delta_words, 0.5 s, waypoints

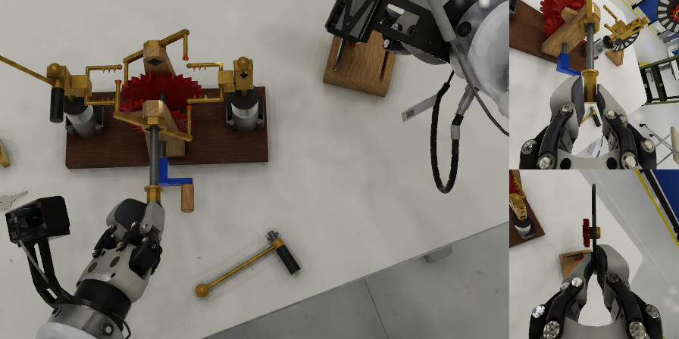R 120 638 399, -54 54 65, 39 -52 76, 4. L -117 776 207, 31 35 88, 71 -70 3, 16. Camera 925, 0 95 31, 100 0 0

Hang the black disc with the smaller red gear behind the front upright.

R left 45 up 18 near 7 tipaway 13 ccw 29 tipright 14 close 4 L tipaway 0 close 16
